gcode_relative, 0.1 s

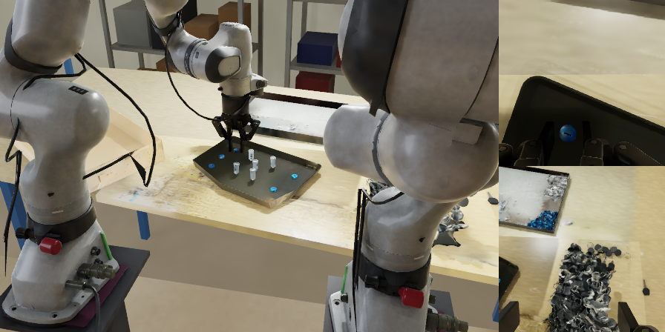R 355 -352 400, 49 -1 -87, 3 -100 3, 88. L 545 94 15, 0 0 -100, 0 -100 0, 29. Camera -644 -195 684, 84 18 -51, 20 -98 0

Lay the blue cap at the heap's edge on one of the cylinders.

T2 G91 G1 X0.2 Y0.0 Z0.8 A0.0 B0.0 C0.0 S26.5
